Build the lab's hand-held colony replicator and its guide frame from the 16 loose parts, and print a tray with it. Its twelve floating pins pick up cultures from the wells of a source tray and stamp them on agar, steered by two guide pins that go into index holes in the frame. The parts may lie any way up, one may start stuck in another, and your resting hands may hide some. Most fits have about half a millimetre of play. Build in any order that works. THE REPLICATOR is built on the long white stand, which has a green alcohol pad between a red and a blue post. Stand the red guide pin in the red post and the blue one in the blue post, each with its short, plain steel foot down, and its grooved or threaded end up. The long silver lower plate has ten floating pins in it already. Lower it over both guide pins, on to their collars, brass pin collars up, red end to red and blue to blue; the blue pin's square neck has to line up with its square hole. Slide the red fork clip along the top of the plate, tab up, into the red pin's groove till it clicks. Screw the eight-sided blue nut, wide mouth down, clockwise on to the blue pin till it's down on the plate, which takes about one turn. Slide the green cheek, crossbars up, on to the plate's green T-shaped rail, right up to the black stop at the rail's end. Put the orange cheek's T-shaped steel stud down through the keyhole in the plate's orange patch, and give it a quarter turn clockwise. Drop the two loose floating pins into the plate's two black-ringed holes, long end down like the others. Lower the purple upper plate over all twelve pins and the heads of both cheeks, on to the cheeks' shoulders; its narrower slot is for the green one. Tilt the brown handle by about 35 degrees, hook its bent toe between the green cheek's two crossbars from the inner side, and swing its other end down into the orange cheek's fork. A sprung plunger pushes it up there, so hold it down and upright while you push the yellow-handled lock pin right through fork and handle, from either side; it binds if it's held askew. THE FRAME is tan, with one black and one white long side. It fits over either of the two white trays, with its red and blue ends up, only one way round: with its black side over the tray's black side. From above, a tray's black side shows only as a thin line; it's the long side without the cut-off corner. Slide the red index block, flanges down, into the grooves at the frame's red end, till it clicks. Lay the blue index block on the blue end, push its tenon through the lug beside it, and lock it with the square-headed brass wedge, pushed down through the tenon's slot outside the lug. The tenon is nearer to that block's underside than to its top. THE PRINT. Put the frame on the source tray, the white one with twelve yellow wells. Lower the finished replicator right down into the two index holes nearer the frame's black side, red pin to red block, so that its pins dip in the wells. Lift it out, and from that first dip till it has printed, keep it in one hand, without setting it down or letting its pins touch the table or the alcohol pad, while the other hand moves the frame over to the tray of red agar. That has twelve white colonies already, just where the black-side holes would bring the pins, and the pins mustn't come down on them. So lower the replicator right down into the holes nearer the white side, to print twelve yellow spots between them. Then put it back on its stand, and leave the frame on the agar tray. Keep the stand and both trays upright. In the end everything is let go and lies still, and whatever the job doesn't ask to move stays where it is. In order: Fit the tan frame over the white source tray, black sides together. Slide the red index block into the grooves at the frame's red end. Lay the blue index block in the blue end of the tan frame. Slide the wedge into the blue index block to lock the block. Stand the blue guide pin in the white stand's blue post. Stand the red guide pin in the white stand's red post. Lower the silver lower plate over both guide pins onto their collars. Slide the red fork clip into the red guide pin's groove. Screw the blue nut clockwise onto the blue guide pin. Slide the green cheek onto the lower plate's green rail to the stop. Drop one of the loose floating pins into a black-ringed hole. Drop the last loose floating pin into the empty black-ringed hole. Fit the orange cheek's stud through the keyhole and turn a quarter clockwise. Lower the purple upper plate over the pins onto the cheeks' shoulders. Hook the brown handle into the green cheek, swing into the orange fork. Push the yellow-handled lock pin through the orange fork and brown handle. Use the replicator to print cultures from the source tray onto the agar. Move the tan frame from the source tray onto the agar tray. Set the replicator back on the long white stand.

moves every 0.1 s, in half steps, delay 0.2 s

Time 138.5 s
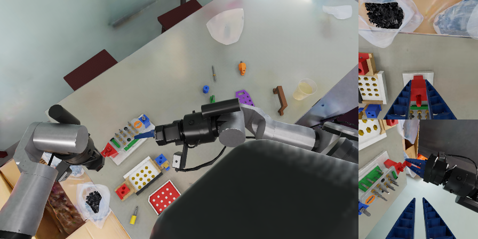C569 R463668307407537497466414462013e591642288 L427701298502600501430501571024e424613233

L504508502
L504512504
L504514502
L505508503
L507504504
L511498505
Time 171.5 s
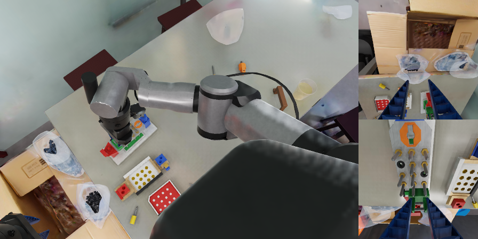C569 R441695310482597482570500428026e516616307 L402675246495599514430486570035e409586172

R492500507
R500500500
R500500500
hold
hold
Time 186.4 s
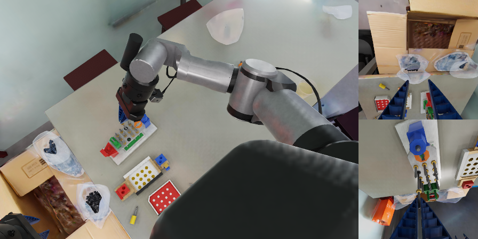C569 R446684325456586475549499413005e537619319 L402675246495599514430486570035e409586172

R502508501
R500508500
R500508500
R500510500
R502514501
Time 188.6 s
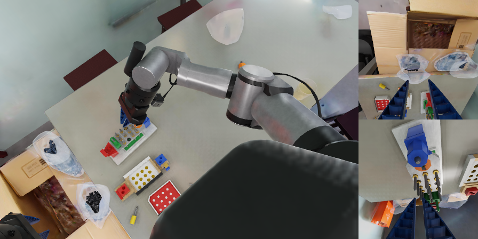C569 R446691325455586475549500413012e537621317 L402675246495599514430486570035e409586172

R514466512
R513472509
R507482504
R504492502
hold
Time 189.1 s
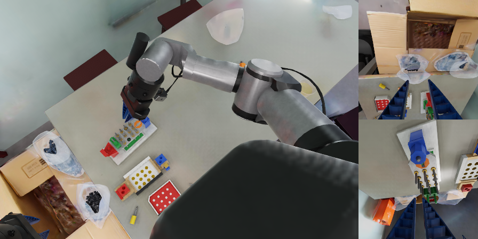C569 R449685327455586475549500413011e541620320 L402675246495599514430486570035e409586172

hold
R511502492498514508500
R522506484498528517500
R539520475490544520500
R548524468480556521500
R550528463468562520500
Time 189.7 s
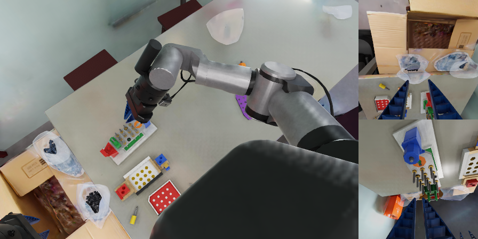C569 R451684326445581482534502406011e552624318 L402675246495599514430486570035e409586172

R549528460458566517500
R548528464452566516506
R545528460447564516506
R544528462444562519508
R543526464443560520505
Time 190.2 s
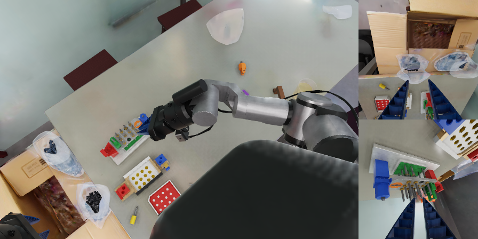C569 R462691317425566497474465410016e579638301 L402675246495599514430486570035e409586172

R548528464438558520500
R549528460435556521500
R560530456430556518500
R566528453428554518500
R578528448427552517500
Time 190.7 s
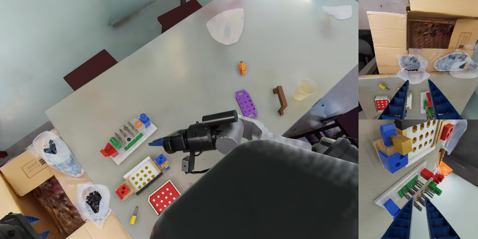C569 R474696307414551506450420465021e593645275 L402675246495599514430486570035e409586172

R587530443423552515500
R596532439422550512500e548458405
R599528438421548514500
R600528439421548514500
R601534437419548513500
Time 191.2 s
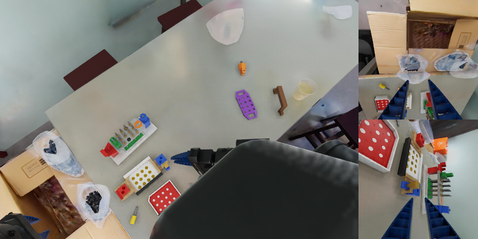C569 R492701295411544512463415538021e603639253 L402675246495599514430486570035e409586172

R596532439424546513500
R593530444427544512500
R582528449432538506500
R573526454439534501500
R554520464451528495500
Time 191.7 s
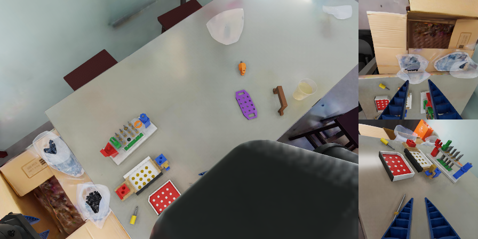C569 R515708280411543518499460592021e607629233 L402675246495599514430486570035e409586172

R541518472458524490500
R523508480471516492500
R515504483479512492500
R509502491489506495500
R501498494e510494512
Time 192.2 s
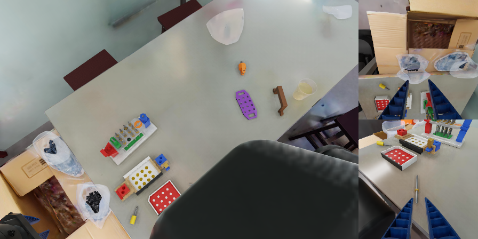C569 R526712273418554519521497598021e612620232 L402675246495599514430486570035e409586172

hold
hold
hold
hold
hold
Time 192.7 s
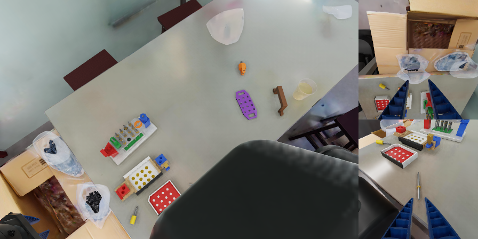C569 R527712272419556518522500598021e614619234 L402675246495599514430486570035e409586172

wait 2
R491512504
R481522506
R477526506
R478524504
R480518503
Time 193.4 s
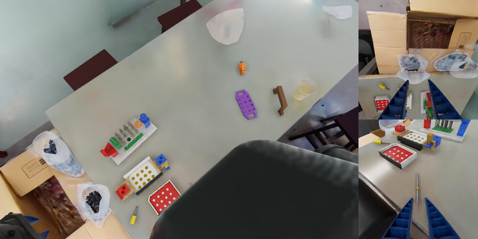C569 R524715273419556518522499598021e613622235 L402675246495599514430486570035e409586172

R483514503e496516521
R491508500499500502479e501510516
R499506497499498502479
R502504496500500500491
R503504499
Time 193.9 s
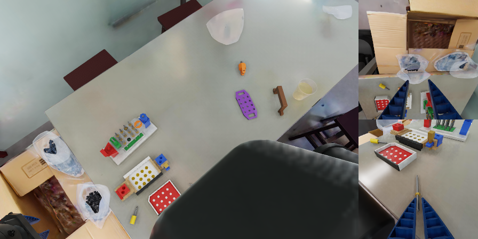C569 R520717274419555518522499598007e611626238 L402675246495599514430486570035e409586172

R504504500
R504504500
R504490500
R504478500
R502472496
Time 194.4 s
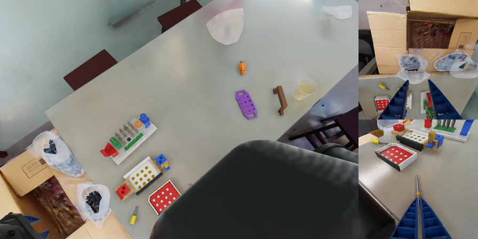C569 R520717274419555519522499598004e611626238 L402675246495599514430486570035e409586172

R503476495
R504488496
R504498496e508494511
R504502497e506498510
hold
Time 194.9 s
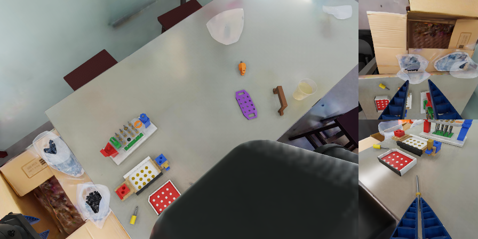C569 R520712274419555519522499598004e614622239 L402675246495599514430486570035e409586172

hold
hold
R497476501506494505497
R494452504514490512497
R491422509526488520497
R488404510533488523497
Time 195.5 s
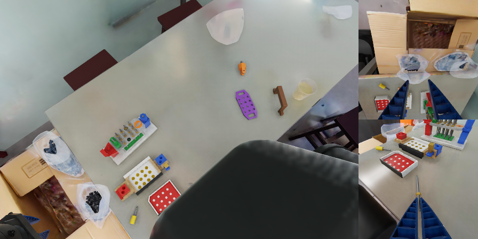C569 R519708274416551518518495598004e615621238 L402675246495599514430486570035e409586172

R477396520549484523497
R464396527562480520497
R447424534574476508497
R435452539583474500497
R425470547586472494497
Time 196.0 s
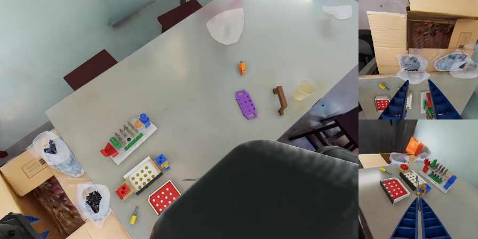C569 R512686278406528519505457590004e612619231 L402675246495599514430486570035e409586172

R422480548588472491497
R419484549589474491497
R417486545587474492497
R418492546587476492497
R421490545588474491497
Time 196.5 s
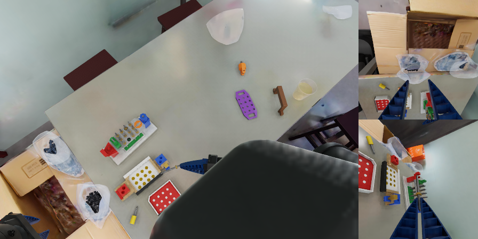C569 R494680288404523514482406530004e605633238 L402675246495599514430486570035e409586172

R425494543583472486497
R430494541582470483497
R436498537579468477497
R440500535574466473497
R443494532572462474497
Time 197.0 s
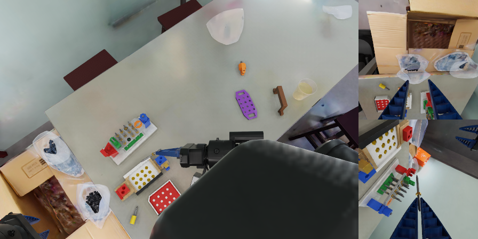C569 R475681299405530507471421446004e595645259 L402675246495599514430486570035e409586172

R447496529567460473497
R449498530565456474497
R449500530565454474497
R450502533560450474497
R452502529555446476497
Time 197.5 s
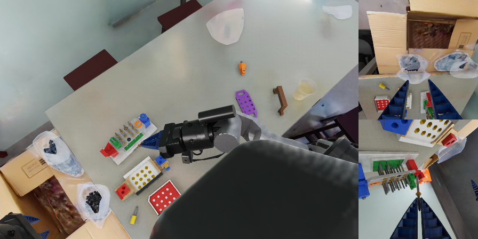C569 R462682307414552498487475404004e584645284 L402675246495599514430486570035e409586172

R455500531545446473497
R459500528536448469497
R464494527523456469497
R471494521512466468497
R478496513506474471497
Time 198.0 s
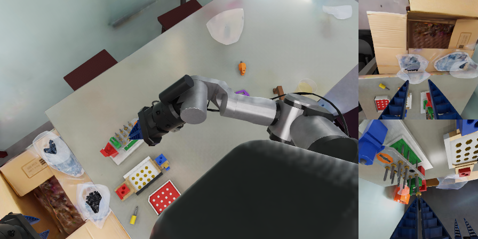C569 R454684312433572485528506404004e566637308 L402675246495599514430486570035e409586172

R481494506501478476497
R487496504498484481497
R488496505498488486497
R493498501499494493497
R496498498
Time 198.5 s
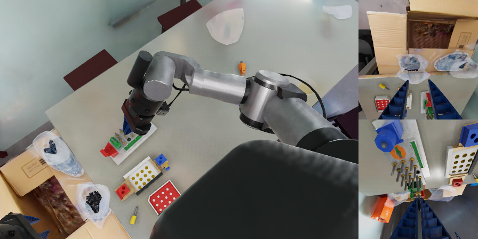C569 R450683315454586475548500412004e547627317 L402675246495599514430486570035e409586172

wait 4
R501506498
R502510496
R501512498
R500510500
R499510502
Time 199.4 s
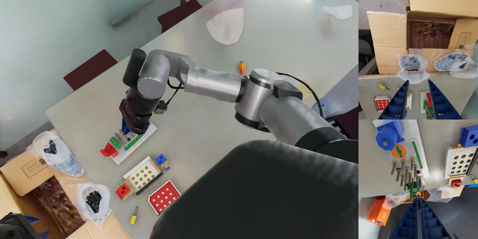C569 R449684314456586474549499413004e544625317 L402675246495599514430486570035e409586172

R499510502
R502510501
R502510501
R500500500
hold
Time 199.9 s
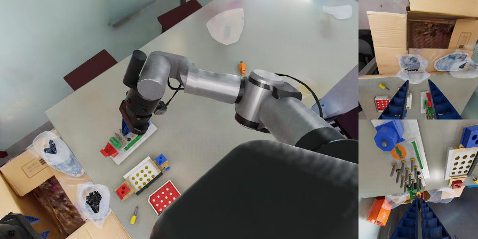C569 R449685314456586474550500413004e543626316 L402675246495599514430486570035e409586172

hold
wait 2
R504498502
R507496504
R507496504
R503498504
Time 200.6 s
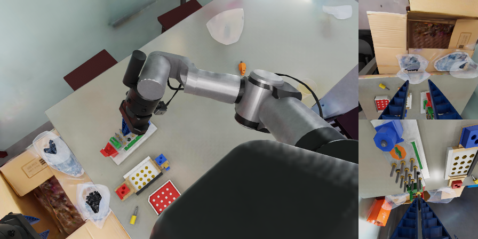C569 R449685314457586475549499413004e543626316 L402675246495599514430486570035e409586172

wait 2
R501496503
R503496504496500500497
R503500504
R500504504
hold
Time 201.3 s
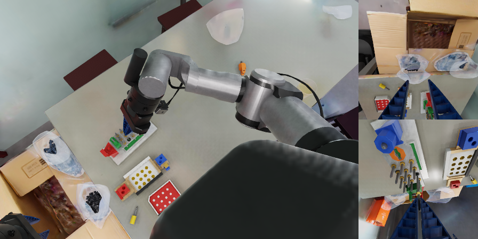C569 R450684315457586473550498413004e544625317 L402675246495599514430486570035e409586172

hold
hold
R500500500
R499500502
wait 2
R497500501
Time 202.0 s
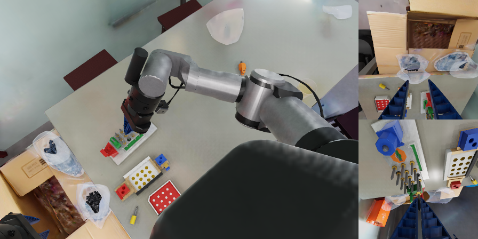C569 R450685315457586473550498413004e544625317 L402675246495599514430486570035e409586172

hold
R498500499
hold
R499498497
R501500498
R500504500
R500506500
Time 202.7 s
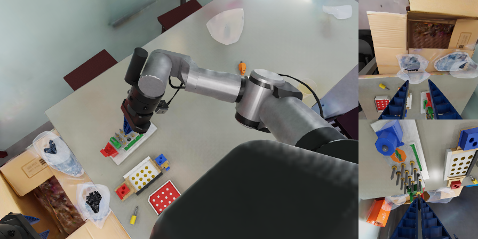C569 R450685315457586473549497413004e544625317 L402675246495599514430486570035e409586172

R502508501
R502508501
R502510501
R500512500
R502514501
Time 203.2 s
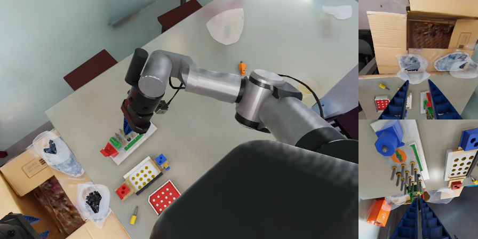C569 R450686315457586473550498413004e544626316 L402675246495599514430486570035e409586172

R502512501
R502514501
R502516501
R502514501
R500514500
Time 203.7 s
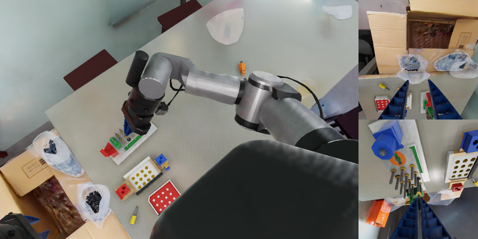C569 R450688315457586473550498413004e543626316 L402675246495599514430486570035e409586172

R500514500
R502514501
R502508501
R502504501
hold
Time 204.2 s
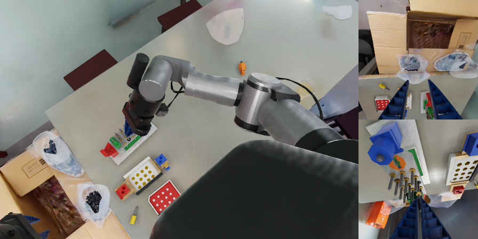C569 R450691315457586473550498413004e543627315 L402675246495599514430486570035e409586172

hold
R500502500500500500514
R500502500500500500508
R504496502500500500505
R505492503
R512478506
R516466508
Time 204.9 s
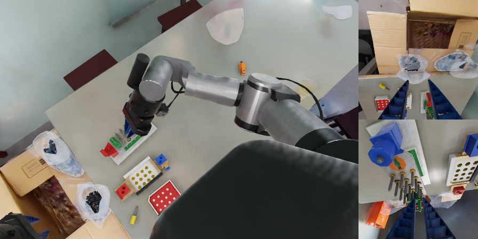C569 R450691315457586473550498413012e543627315 L402675246495599514430486570035e409586172

R515466510
R512470508
R507482504
R501490503
R500496500
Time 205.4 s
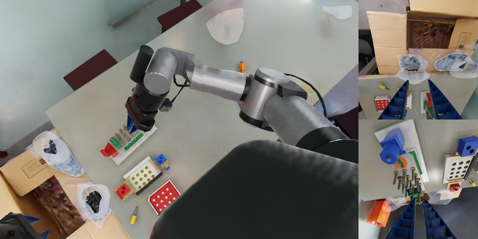C569 R454685317457586473550498413012e547625318 L402675246495599514430486570035e409586172

R500496500
R500496500
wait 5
R520504514509496500500
R540508527520494501500
R567520541530490499500
R582526546535486497500
R599530557543484495500
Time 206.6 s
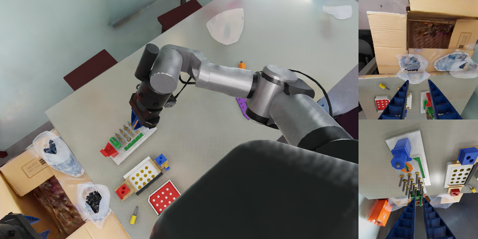C569 R459685321457588480552506415012e553624319 L402675246495599514430486570035e409586172

R610530562546482494500
R614532562546480489509
R615532565547480488509
R612532561545480487515e583484482
R617532561545480482510e579486477
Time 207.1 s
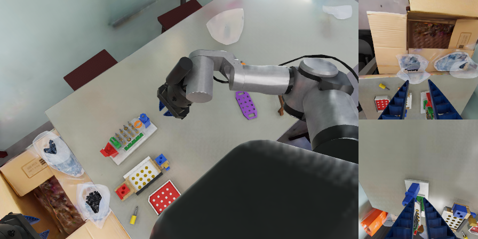C569 R486691339462592513567537436020e576620319 L402675246495599514430486570035e409586172

R615532560543482481505
R613530560542482479500
R617534557539482475500
R614532558540484473500
R616532559541484472500
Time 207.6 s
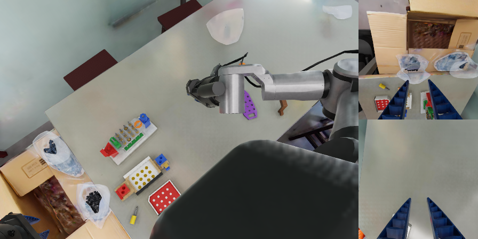C569 R513697357472585545583545466029e593615315 L402675246495599514430486570035e409586172

R617534557538486470500
R619536558536488469500
R614532558534490468500
R605532549530492468500
R594530545526494471500
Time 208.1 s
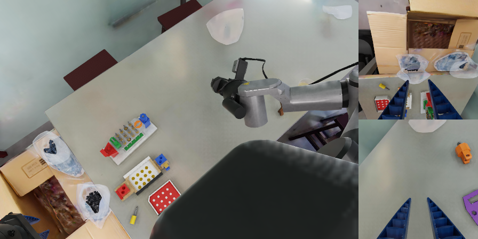C569 R538702373483571569594532490029e601614310 L402675246495599514430486570035e409586172

R580528536522494473500
R573524533522496475500
R559522525517498480500
R554520523514498482500
R540514518509498487500
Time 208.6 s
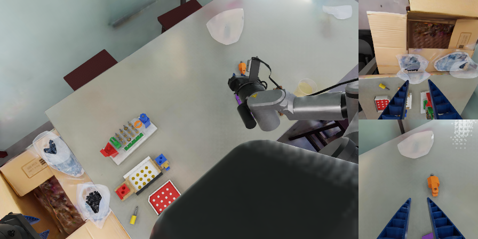C569 R559707385495554584600508500029e602619305 L402675246495599514430486570035e409586172

R532514512505500489500
R516510504503500495500e499514488
R505506498e503510490
R504504497
R504504497
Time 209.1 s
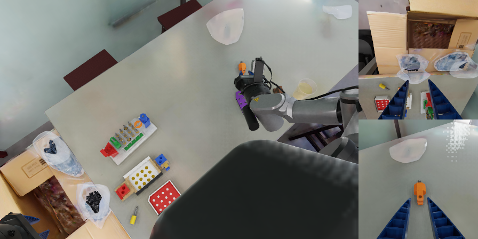C569 R565708389498550587600501501029e601622304 L402675246495599514430486570035e409586172

R502504496
R502504496
R502504496
R501504498
R501504498
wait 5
R502512510
R502524519501498498500
R499522524
R497518523
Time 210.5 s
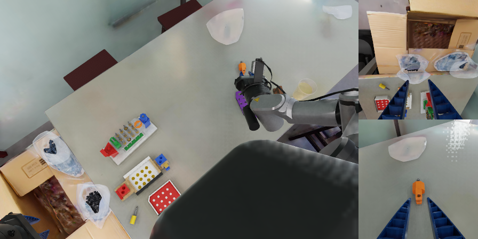C569 R566711390498550587600500502029e600624303 L402675246495599514430486570035e409586172

R498510521
R497508519
R496504512500500500476
R496500504500500500476
R497500501500500500488
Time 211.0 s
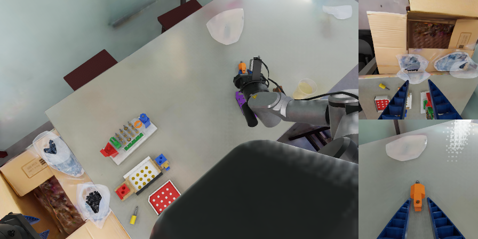C569 R566714394498550587600500502024e596627303 L402675246495599514430486570035e409586172

R497500501499500502493
R497500501499500502493
R497500501499500502493
R498488499
R498474499
R502470501
R504472502
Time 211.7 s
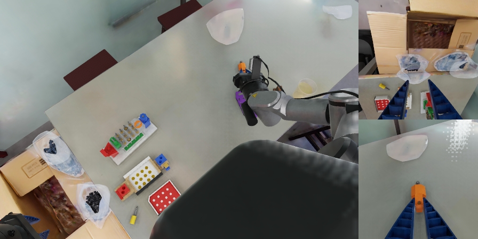C569 R565713394498550586600501502014e596626304 L402675246495599514430486570035e409586172

R502484501
R502492501
hold
hold
hold
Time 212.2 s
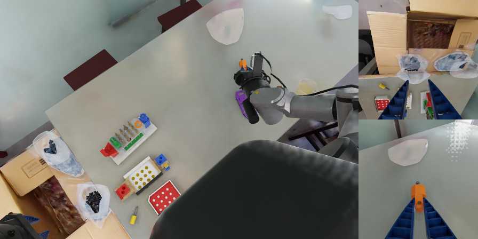C569 R566709394498550586600501502014e599623305 L402675246495599514430486570035e409586172

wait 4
R500474500
R500450500
R499418502499500502490
R498402499
R496380500498498504490
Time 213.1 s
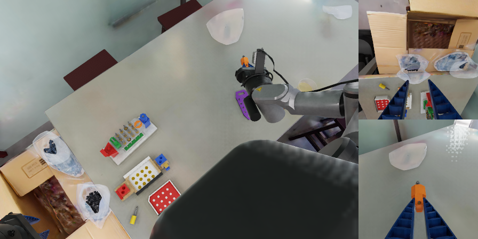C569 R566700394498551586600501501014e602614307 L402675246495599514430486570035e409586172

R495370497496498503490
R455396477485500512490
R415432455470502523490
R385462440463502528490
R377474442462504530490
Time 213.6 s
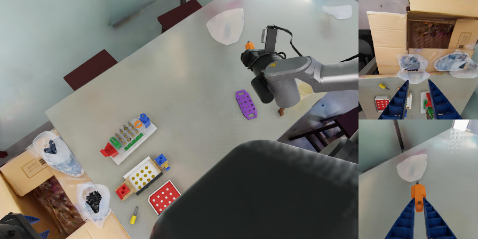C569 R559676388495562578599511498014e606592312 L402675246495599514430486570035e409586172

R374484439460508531490
R373484440461510529490
R369484440461510528490
R369484440460512527490
R371486441457514523490
